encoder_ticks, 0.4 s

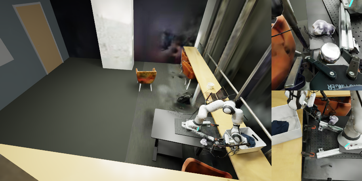R joints -14 28 -16 -130 -12 114 -16, 245 -227 60, -72 7 -69, 10 100 0, 88. Camera -586 -1396 1734, -21 75 -63, 96 27 0
1891,2370,1864,567,1916,3349,1862,88

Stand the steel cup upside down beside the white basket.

1893,2369,1864,567,1916,3348,1863,45
